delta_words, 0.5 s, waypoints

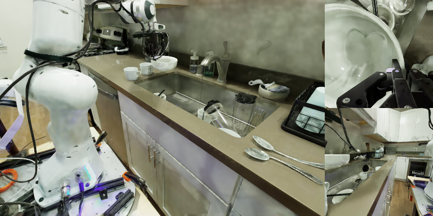R -56 232 1032, 10 99 -4, -86 10 50, 9. Camera 352, 0 49 87, 100 1 0

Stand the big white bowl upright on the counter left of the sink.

R left 211 up 38 away 38 tipnear 2 ccw 15 tipright 2 close 9
